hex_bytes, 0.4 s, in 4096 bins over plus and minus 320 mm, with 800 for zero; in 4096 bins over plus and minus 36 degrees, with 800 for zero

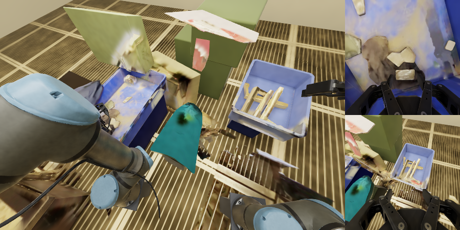R 414 331 232, 9 87 48, 98 0 -18, 87. L -512 724 336, 0 100 0, 65 1 -76, 73. Camera 767, -7 87 49, 100 9 0

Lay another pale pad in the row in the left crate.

8008008008008008000077FB7FB8418008008002B8
